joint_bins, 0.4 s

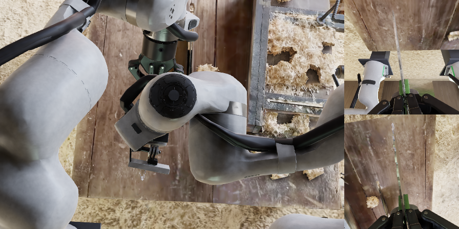R joints -54 59 118 -138 -58 106 -86, 309 55 303, 14 16 -98, 1 99 16, 4. L joints -33 11 6 -104 -9 82 -27, 381 58 288, -55 12 -83, 1 -99 -15, 4. Camera 66 -9 1215, 28 2 -96, 6 -100 0

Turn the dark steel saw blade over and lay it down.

119 148 124 123 135 134 117 0 127 148 127 146 126 106 117 0
